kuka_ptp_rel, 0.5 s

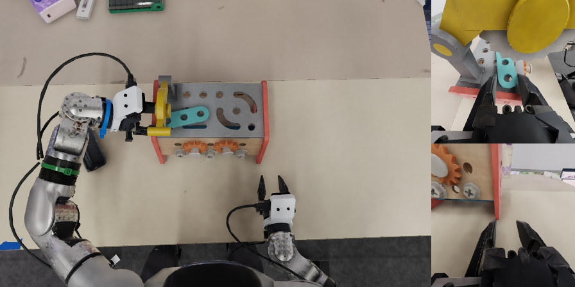R joints 20 -47 31 -41 28 4 -42, 228 -142 56, 96 3 -28, 3 -100 0, 35. L joints -63 56 -36 21 -42 19 -75, 337 85 169, 6 -88 -48, -100 -9 3, 35. Camera 103 -6 847, 26 -1 -97, -2 -100 1

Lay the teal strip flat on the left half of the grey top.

R: GRIP(36.0)
L: PTP_REL {A1 0.00, A2 0.20, A3 -0.31, A4 -0.09, A5 -0.37, A6 -0.18, A7 0.24}
L: GRIP(0.0)
